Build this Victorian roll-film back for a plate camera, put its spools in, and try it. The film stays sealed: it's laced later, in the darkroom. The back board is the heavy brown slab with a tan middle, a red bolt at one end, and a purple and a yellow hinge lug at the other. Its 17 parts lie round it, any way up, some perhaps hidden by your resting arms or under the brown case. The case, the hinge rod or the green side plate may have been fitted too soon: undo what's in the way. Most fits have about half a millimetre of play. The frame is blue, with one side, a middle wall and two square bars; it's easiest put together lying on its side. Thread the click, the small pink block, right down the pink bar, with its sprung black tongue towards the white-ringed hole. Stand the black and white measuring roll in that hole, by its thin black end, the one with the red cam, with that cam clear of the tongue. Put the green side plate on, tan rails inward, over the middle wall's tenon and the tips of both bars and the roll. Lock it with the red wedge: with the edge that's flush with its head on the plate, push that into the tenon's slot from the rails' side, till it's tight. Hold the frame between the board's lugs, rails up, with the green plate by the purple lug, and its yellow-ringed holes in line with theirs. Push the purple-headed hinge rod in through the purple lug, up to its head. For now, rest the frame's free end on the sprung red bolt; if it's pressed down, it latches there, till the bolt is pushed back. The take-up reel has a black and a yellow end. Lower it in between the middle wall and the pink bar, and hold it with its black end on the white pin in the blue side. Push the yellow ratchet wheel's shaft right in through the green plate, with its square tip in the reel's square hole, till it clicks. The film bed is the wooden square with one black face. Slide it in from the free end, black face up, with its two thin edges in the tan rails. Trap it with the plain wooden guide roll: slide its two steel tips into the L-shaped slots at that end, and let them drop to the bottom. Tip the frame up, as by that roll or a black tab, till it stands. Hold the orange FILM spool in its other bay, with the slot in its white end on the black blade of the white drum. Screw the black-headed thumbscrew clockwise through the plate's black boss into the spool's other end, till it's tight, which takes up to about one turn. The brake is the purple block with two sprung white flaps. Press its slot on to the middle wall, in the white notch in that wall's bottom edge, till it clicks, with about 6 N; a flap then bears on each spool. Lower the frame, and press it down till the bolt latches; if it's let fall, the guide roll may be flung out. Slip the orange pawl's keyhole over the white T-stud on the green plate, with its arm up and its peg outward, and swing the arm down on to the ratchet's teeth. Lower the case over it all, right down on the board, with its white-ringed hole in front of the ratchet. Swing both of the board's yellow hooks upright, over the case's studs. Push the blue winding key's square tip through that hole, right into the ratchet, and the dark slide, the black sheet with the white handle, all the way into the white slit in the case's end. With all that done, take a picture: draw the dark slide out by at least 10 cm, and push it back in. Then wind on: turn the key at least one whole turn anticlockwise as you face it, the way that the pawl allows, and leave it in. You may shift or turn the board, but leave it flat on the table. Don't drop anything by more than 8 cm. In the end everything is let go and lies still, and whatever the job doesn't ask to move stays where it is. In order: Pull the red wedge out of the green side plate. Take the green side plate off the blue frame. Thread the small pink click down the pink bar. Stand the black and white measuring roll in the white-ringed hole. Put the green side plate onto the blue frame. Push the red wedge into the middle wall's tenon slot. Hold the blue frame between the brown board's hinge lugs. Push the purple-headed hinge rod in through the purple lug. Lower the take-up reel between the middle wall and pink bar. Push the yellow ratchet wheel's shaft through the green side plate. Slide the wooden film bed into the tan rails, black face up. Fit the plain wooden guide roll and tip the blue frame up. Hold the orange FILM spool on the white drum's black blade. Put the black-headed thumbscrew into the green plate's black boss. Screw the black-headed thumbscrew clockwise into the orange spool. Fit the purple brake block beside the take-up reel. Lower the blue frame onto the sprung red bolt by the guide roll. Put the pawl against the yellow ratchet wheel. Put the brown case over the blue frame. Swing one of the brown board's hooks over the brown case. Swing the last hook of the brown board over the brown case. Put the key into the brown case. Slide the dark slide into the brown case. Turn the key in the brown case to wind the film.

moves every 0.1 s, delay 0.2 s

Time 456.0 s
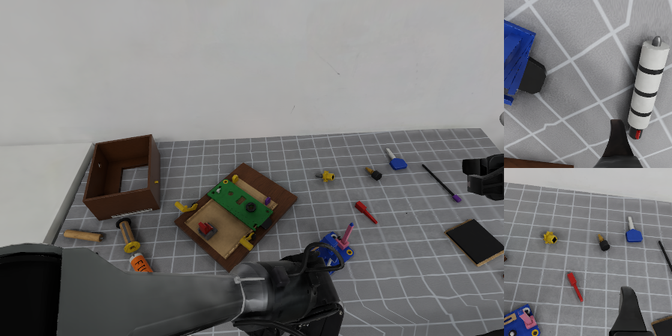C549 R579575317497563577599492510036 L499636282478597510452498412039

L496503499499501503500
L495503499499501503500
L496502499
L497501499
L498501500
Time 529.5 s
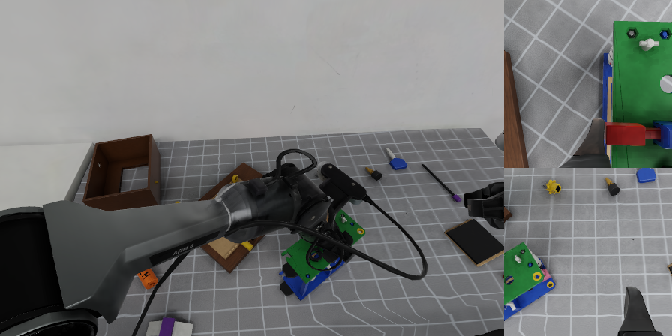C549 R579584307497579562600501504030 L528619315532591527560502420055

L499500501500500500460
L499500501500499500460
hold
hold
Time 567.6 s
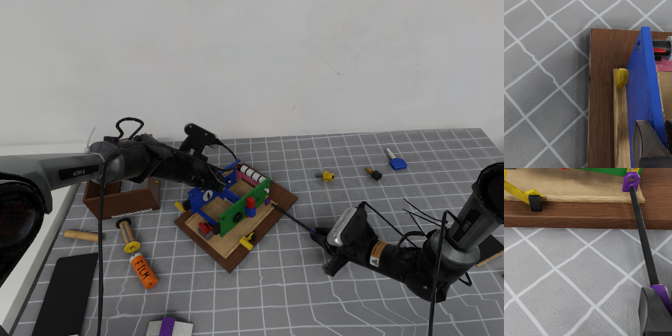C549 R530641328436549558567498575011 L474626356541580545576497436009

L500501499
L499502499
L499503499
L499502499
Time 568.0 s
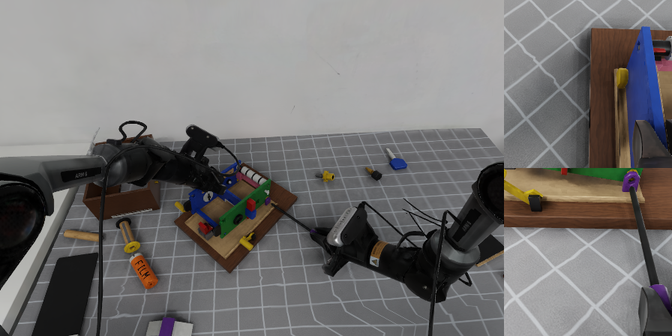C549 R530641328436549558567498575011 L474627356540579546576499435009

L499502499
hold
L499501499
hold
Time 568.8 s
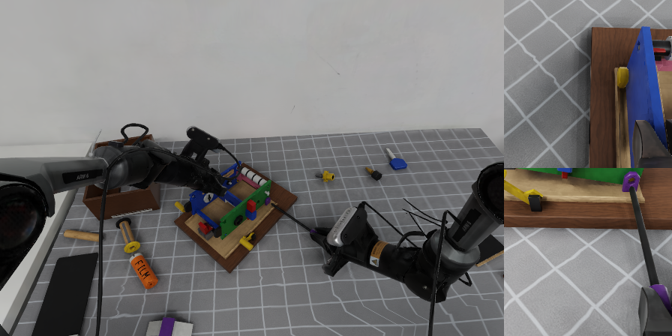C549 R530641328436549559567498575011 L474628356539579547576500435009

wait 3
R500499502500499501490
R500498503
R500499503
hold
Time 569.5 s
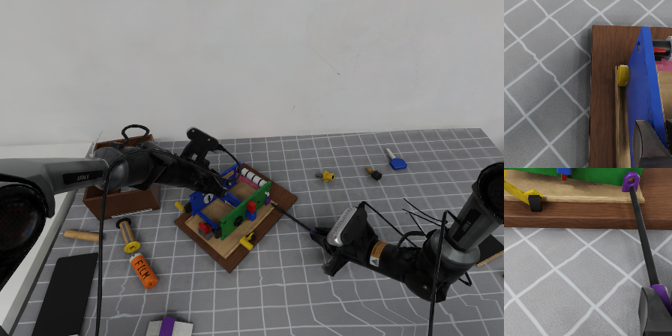C549 R530641328435549559567498575011 L474628356539579547577501436009

hold
hold
hold
hold
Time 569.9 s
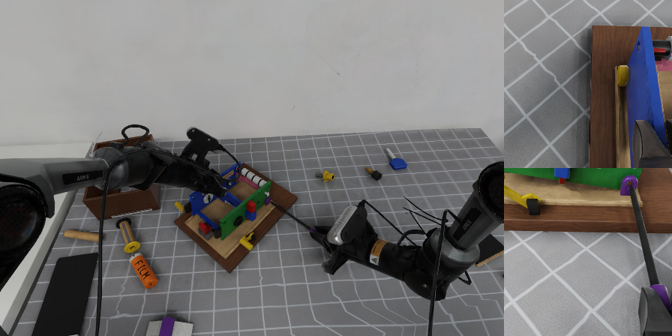C549 R530640329435548559566498575011 L474628356539579547577501436009

hold
hold
hold
R500501499
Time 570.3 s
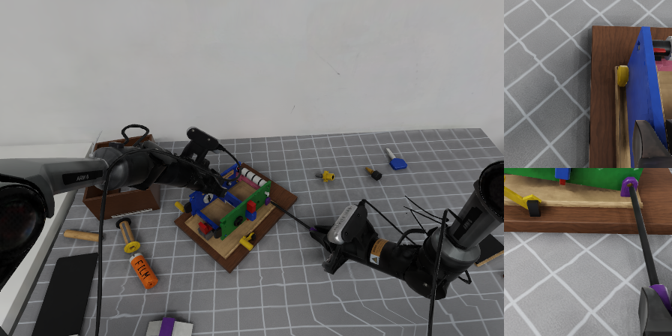C549 R530640329435548558566499575011 L474628356539579547577501436009

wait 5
R497501501
R495501502499500499490
R495501504
R495500504
R496498505
R496497505
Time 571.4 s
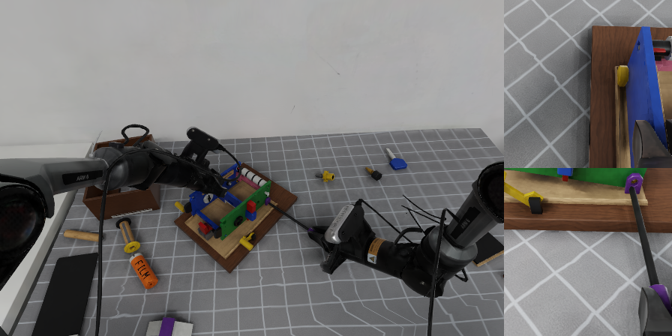C549 R529641329435550557565499576011 L474628356539579547577501436009

R497497505
R498497505
R500500500500500500490
hold
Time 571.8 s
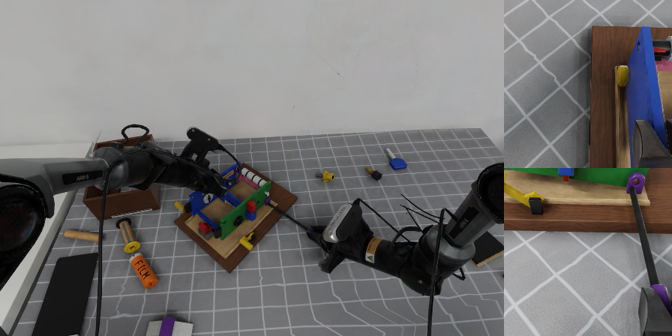C549 R528641329435550557565499576011 L474628356539579547577501436009

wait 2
R499497503501501501490
R499495504
R499494504
R499494504
R500494505
R501495506
R500497505
R500498506
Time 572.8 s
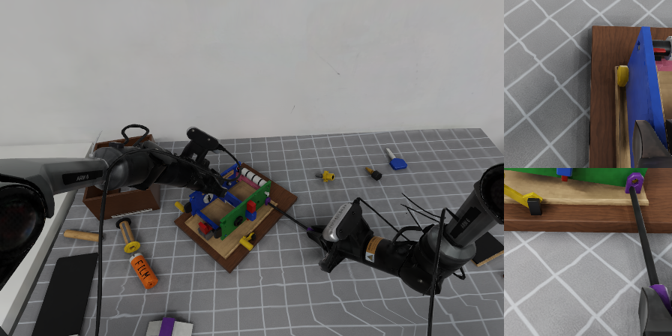C549 R528641329435551557566500575011 L474628356539579547577501436009

R500499505
R499500504
R498500503
R497500503
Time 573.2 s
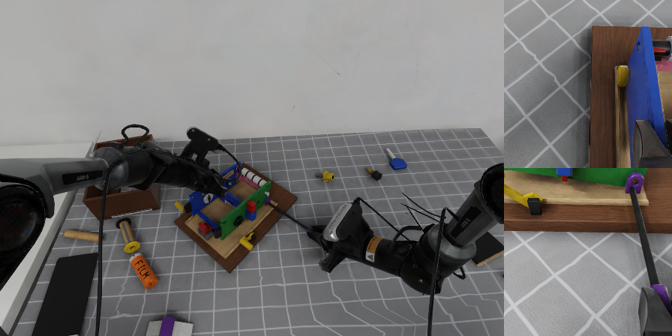C549 R528641330435551556565500576011 L474628356539579547577501436009

R497499502
R497499501
R496498501
R496496501
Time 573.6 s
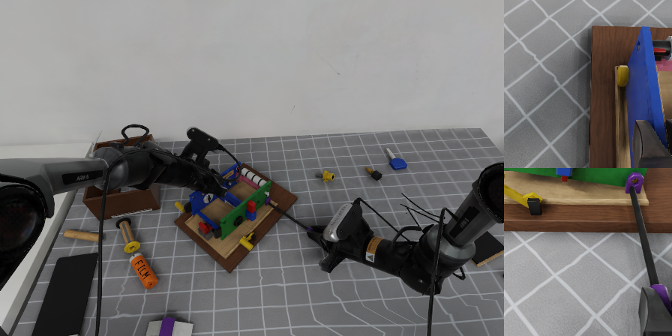C549 R528641329435551557566500575011 L474628356539579547577501436009

R497495502
R498494502
R499494503
R500494504
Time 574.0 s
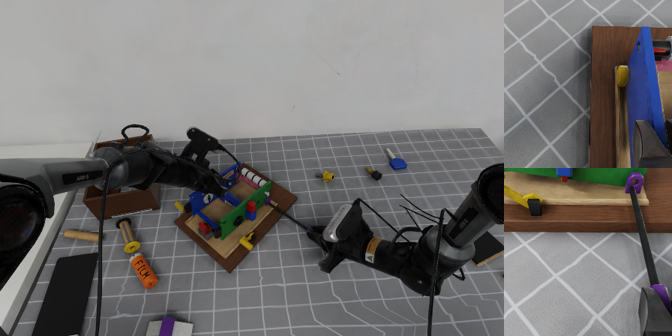C549 R528641329435551557566500575011 L474628356539579547577501436009

R499496504
R498498503
R498498503
R498498503
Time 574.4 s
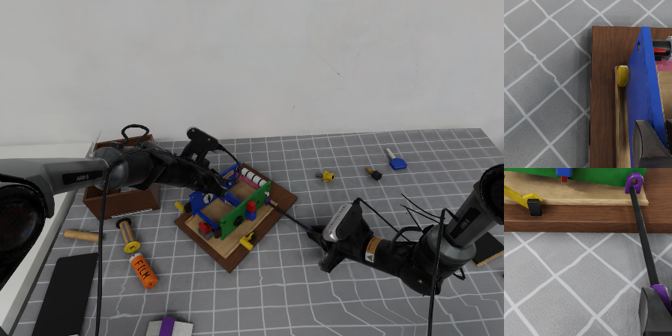C549 R528641329435551557566500575011 L474628356539579547577501436009

R498497503
R498497503
R498497503
R498497503
R498497503
R498497503
R499494503
R499491503
R499491503
R499490503
R499489503
R501491505
R502493507
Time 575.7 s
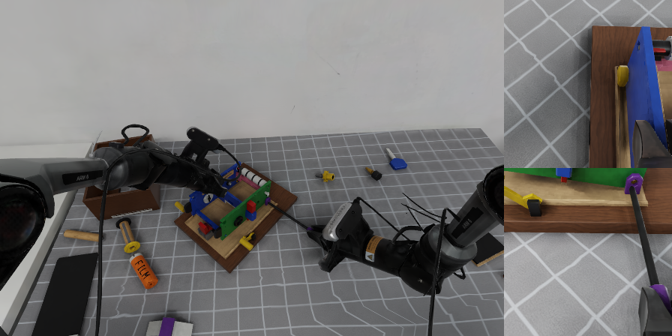C549 R528641329436551557566500575011 L474628356539579547577501436009

R502496507
R502500504
R501502502
R501503501
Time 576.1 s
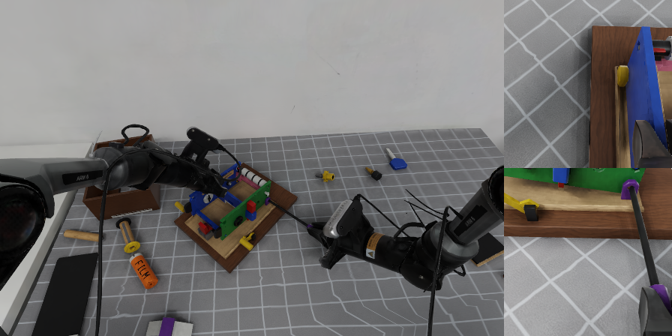C549 R528640331435551557565499576011 L474628356539579547577501436009

R500503499
R499503497
R498501495
R498500494
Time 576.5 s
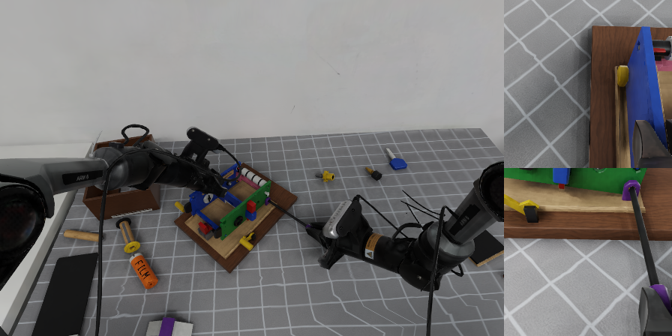C549 R528641331434549557565500576011 L474628356539579547577501436009

R499498494
R499496493
R501494494
R502493496
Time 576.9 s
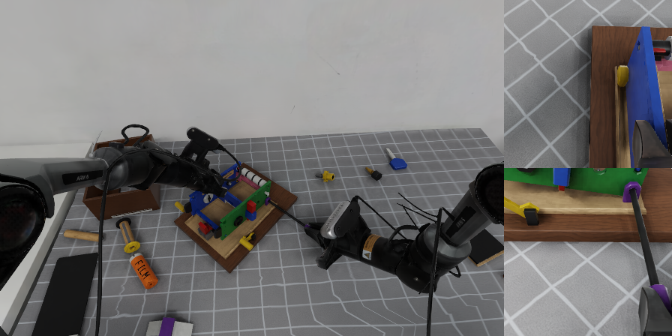C549 R527641331435549558566500575011 L474628356539579547577501436009

R503493498
R503493500
R502496499
R501500499
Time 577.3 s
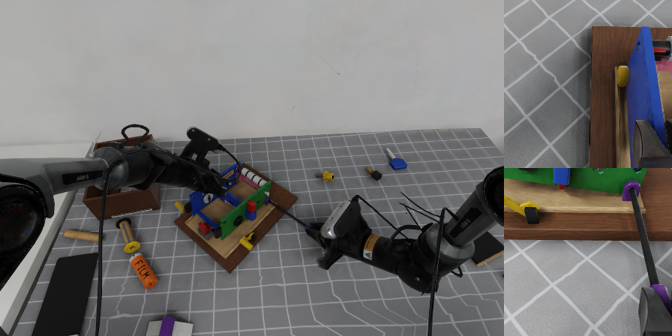C549 R527640331436550558566499575011 L474628356539579547577501436009

hold
hold
hold
R500498499
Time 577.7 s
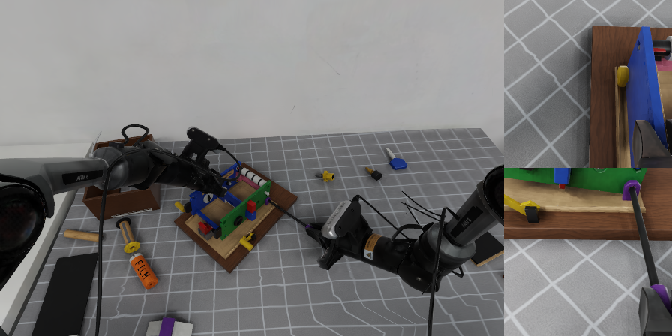C549 R528640331435550557566500575011 L474628356539579547577501436009

R501498499
hold
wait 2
R499500499
R498502500 L500500500499500500492
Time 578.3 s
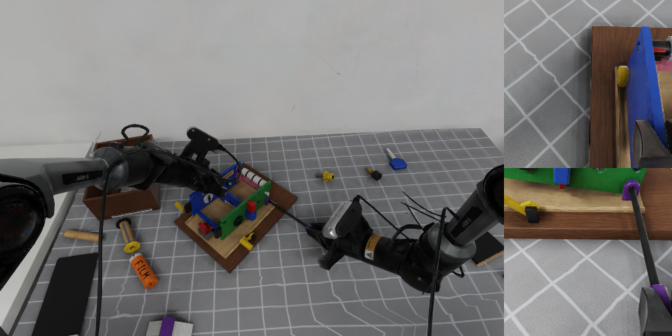C549 R528640330435550557566500575011 L474628356539579547577501436009

R496502501500501500490
R495501502
R495501503
R495501504
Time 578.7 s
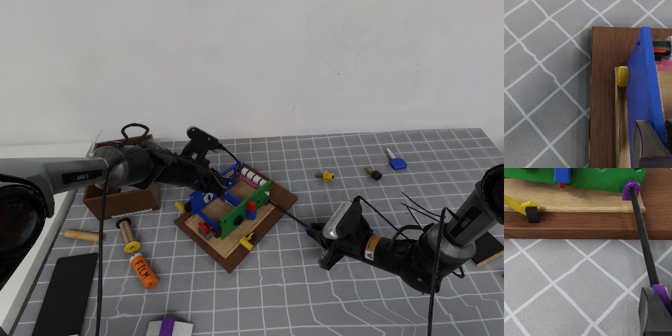C549 R528640330435550557566500575011 L474627356539579547577501436009

R494501505
R494501505
R494501505
R494501505
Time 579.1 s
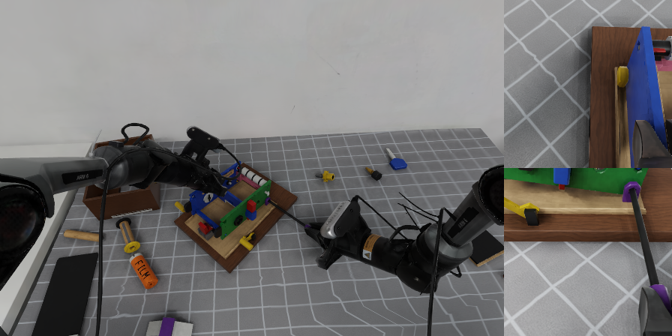C549 R527640331435550558567500575011 L474627356539579547577501436009

R494501505
R494501505
R495501504
R496501503
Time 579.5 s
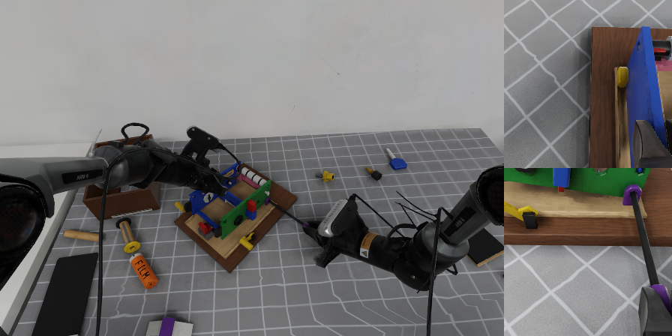C549 R526640332435549558566499575011 L474627356539579547577501436009

R497501502
R497501502
R498501501
hold
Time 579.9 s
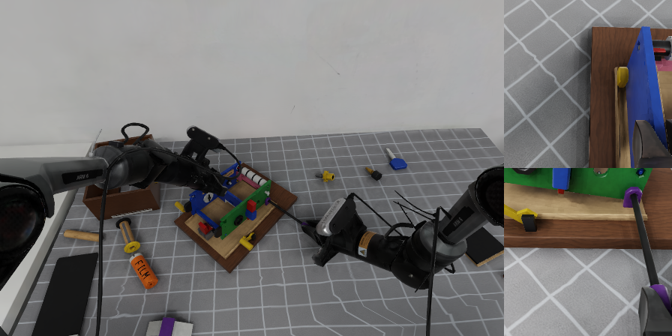C549 R525640333435549558566499575011 L474627356539579547577501436009

hold
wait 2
R498501502
R496500504
R494500505
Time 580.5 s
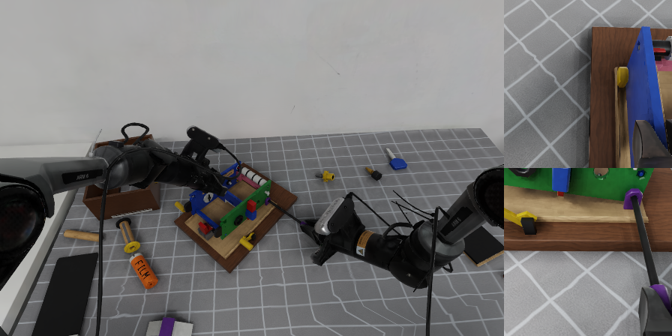C549 R525640333435549558567500575011 L474627356539579547577501436009

R494500505 L499501500
R495500505
R495500505
R494500505
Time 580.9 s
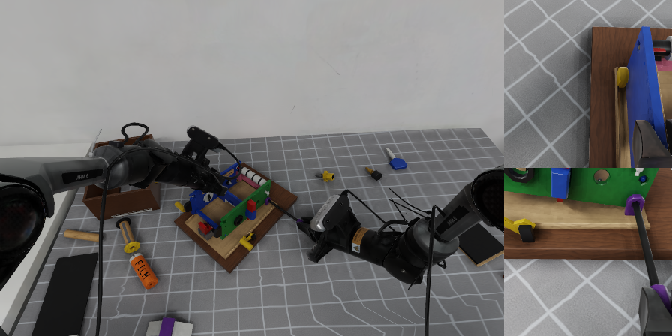C549 R523640335435550558567499575011 L474627356539579547577501436009

R494500506
R494500506
R495500505
R495500505
